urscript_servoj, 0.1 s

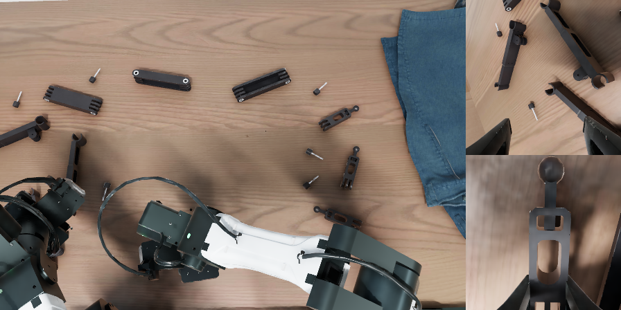R joints 68 112 73 -41 -7 -32, 134 114 31, -5 19 -98, 99 16 -2, 21. L joints 33 43 31 -34 7 77, 213 372 157, 63 29 -72, -47 -59 -65, 52. Camera 30 19 907, 34 1 -94, -2 -100 -2
servoj([1.1822, 1.9597, 1.2690, -0.7194, -0.1219, -0.5558]) # right
rq_move(196) # right
servoj([0.5817, 0.7514, 0.5398, -0.5947, 0.1228, 1.3491]) # left
rq_move(110) # left

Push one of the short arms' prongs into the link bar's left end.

servoj([1.1677, 1.8272, 1.3337, -0.8339, -0.1102, -0.5736]) # right
rq_move(226) # right
servoj([0.5361, 0.8683, 0.6682, -0.7341, 0.2059, 1.3420]) # left
